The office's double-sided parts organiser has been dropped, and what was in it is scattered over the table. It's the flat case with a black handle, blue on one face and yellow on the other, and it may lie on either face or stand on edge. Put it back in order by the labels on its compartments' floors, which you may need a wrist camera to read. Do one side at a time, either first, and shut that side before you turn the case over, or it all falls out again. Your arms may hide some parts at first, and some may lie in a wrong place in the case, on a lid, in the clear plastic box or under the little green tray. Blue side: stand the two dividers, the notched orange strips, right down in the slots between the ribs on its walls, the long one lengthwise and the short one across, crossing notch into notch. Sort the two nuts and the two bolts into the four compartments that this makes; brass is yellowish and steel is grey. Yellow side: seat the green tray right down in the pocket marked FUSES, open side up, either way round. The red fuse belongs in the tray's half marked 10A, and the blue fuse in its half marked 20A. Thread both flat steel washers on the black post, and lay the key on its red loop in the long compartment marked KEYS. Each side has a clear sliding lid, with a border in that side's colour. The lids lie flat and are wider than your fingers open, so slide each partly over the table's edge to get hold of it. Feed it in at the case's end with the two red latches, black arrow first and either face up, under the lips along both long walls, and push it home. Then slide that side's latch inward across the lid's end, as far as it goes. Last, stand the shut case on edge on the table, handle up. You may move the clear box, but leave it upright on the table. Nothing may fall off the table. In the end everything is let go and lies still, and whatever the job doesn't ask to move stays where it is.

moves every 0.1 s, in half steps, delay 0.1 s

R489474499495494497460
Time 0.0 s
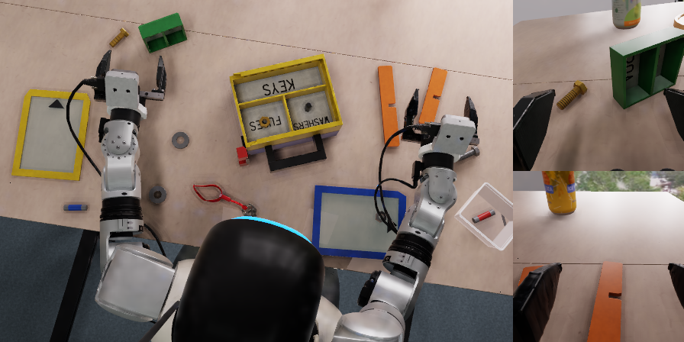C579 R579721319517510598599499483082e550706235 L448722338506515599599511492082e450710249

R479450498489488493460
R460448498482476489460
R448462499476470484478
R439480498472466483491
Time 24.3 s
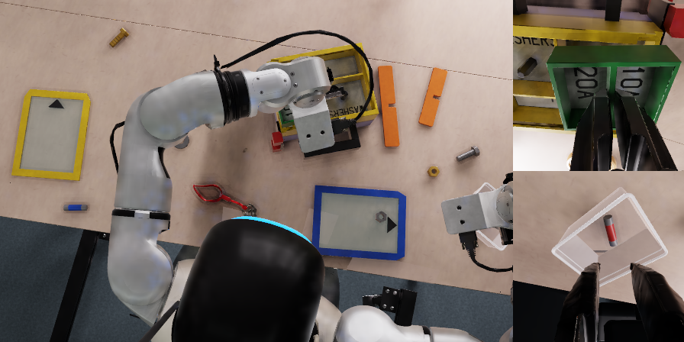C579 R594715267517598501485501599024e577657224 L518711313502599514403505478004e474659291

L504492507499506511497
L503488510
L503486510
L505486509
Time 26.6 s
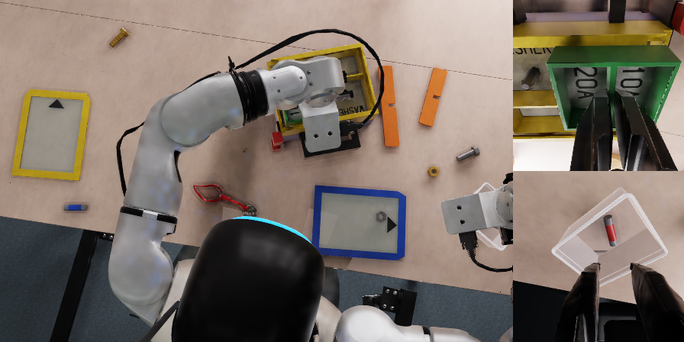C579 R594715267517598501485501599024e577657224 L520713313497599514402500482004e479661290

L496534499
L498530499
L500526500e506502498
L498522501e506500498
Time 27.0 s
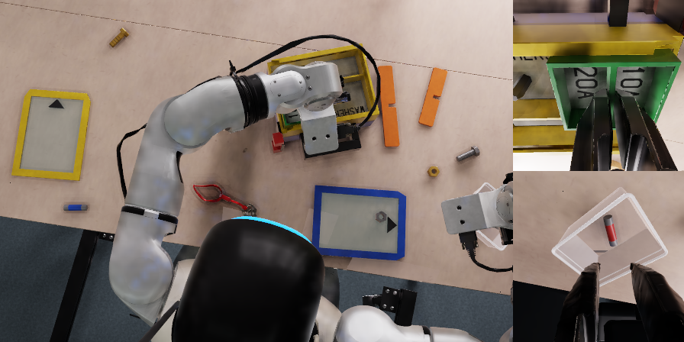C579 R594715267517598501485501599024e577657224 L519717313497599514402499481004e479663290

L498522499
L498520499
L498518499
L498514499
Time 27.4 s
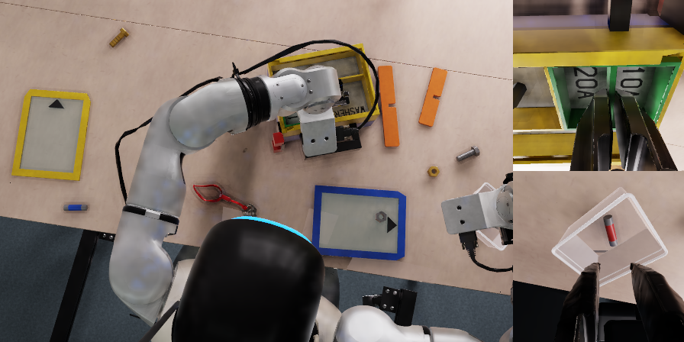C579 R594715267517598501485501599024e577657224 L520720313497599514402499482004e480663290

L496508501
L496508501
L498508499
L498508499
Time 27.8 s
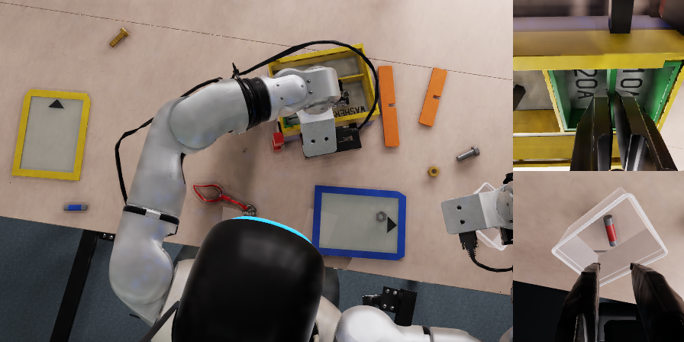C579 R594715267517598501485501599024e577657224 L520721313497599514402499482004e480663290

L498506499
L498506499
L496506499
L496506499
L498506499
L498506499
L496506499
L496506499
R502510501500484500500 L498506499
R507520502500470500500 L498506499
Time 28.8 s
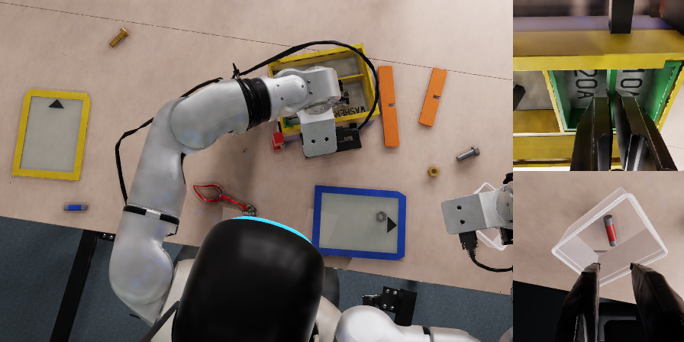C579 R594715267517598502484501599024e577657224 L520721313497599514402499482004e480663290

R511534501499462498500 L498506499
R513542500499460498500 L496506499
R510548499499474498500 L498506499
R510544499498486499500 L498506499
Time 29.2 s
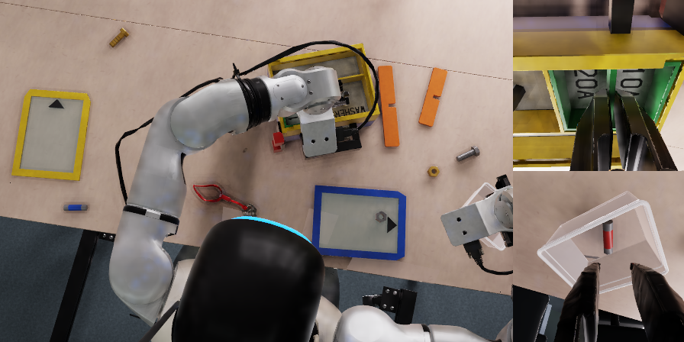C579 R595721268516599506464500593024e577659225 L520721313497599514402499482004e480663290

R508538500 L496506499
R506530500 L496506499
R506518498 L496506499
R506514498 L498506499
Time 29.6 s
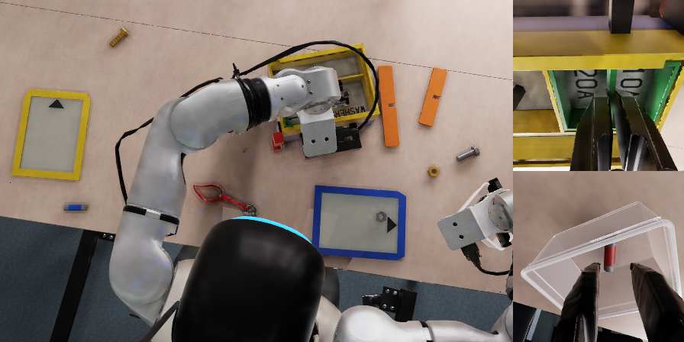C579 R595727268516599506460501592024e577663227 L520721313497599514402499482004e480663290

R506514498 L498506499
R504518499 L496506499
R504518499 L496506499
R506518498 L498506499
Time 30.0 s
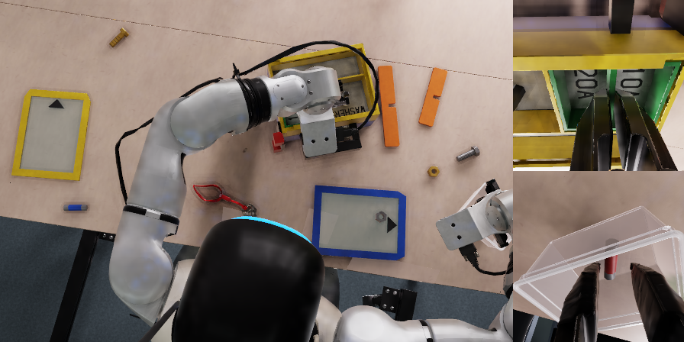C579 R596730268516599506460501592024e577664228 L520721313497599514402499482004e480663290

R506514498 L498506499
R506508498 L498506499
R504504499 L496506499
R503502497 L498506499
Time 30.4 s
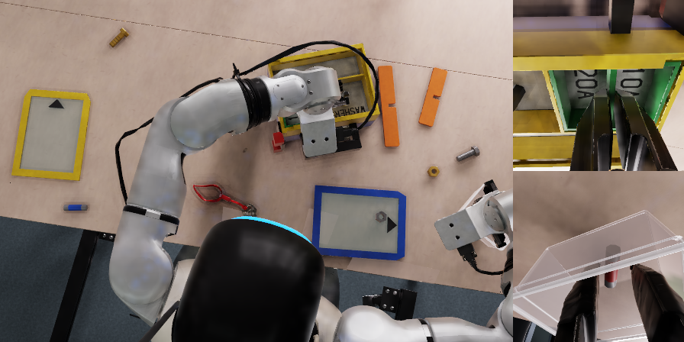C579 R596732268516599506460501592024e577665229 L520721313497599514402499482004e480663290

L498506499
L496506499
L498506499
L498506499
L498506499
L498506499
L498506499
L498506499
L498506499
L496506499
R500500500500500500477 L498506499
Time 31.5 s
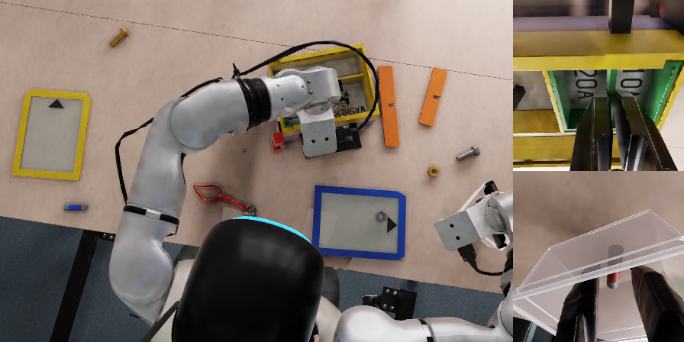C579 R596732268516599505461501592024e577665229 L520721313497599514402499482004e480663290

R500500500500500500477 L498506499
R500500500500500500489 L498506499
R500500500500500500492 L498506499
R500500500500500500492 L496506499
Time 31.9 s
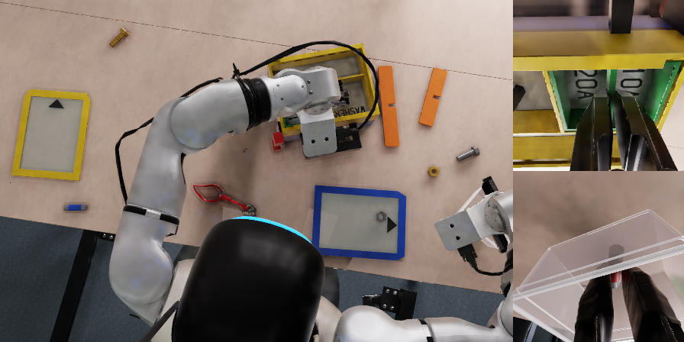C579 R596732268516599505461501592009e577665229 L520721313497599514402499482004e480663290

R500500500502500499492 L498506499
L498506499
L498506499
L498506499
L498506499
